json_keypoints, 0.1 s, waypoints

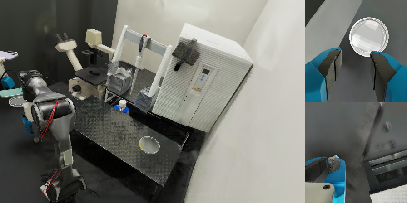R 157 63 67, 7 14 -99, 91 -42 0, 16. L 250 382 97, 27 13 -95, 39 -92 -1, 45. Camera -242 -525 782, 82 19 -54, 38 -88 27
{"right": {"points": [149.0, 45.8, 185.6, 140.7, 70.1, 67.0, 173.8, 54.9, 67.1]}, "left": {"points": [217.3, 367.4, 211.4, 262.5, 352.7, 96.6, 237.6, 412.3, 97.3]}}

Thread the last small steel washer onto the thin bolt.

{"right": {"points": [148.4, 46.0, 170.5, 143.3, 61.0, 51.0, 163.5, 51.9, 51.1]}, "left": {"points": [217.7, 366.9, 211.5, 263.1, 353.2, 96.7, 238.0, 411.9, 97.5]}}
